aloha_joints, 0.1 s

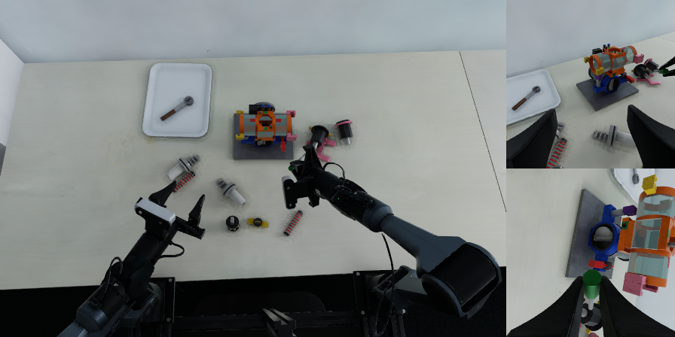R joints 37 84 -37 -21 -1 -52, 305 -88 137, 63 41 -66, 67 14 72, 14. L joints -36 36 -6 -26 -14 24, 220 177 210, 86 -46 -23, -47 -88 1, 73. Camera -5 42 993, 34 -2 -94, -3 -100 1
[-0.622, 0.636, -0.102, -0.451, -0.236, 0.424, 0.73, 0.651, 1.468, -0.651, -0.362, -0.020, -0.901, 0.14]

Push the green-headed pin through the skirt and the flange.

[-0.622, 0.636, -0.102, -0.451, -0.236, 0.424, 0.73, 0.715, 1.573, -0.627, -0.154, -0.272, -1.456, 0.00]
